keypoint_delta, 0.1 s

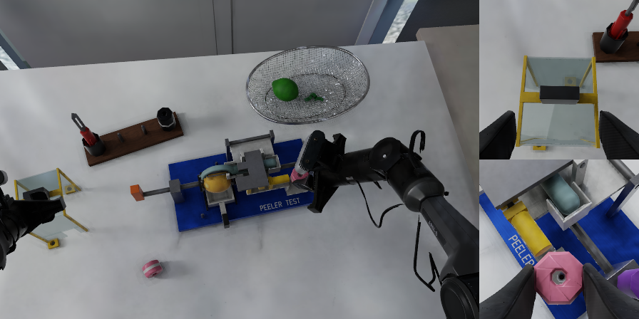R 130 772 308, -54 81 22, 38 0 92, 36. L -386 698 222, -20 79 58, 95 1 32, 65. Camera 893, 0 91 41, 100 0 0

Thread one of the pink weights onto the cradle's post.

R501507500514500533487500467 L500500500500500500500500500
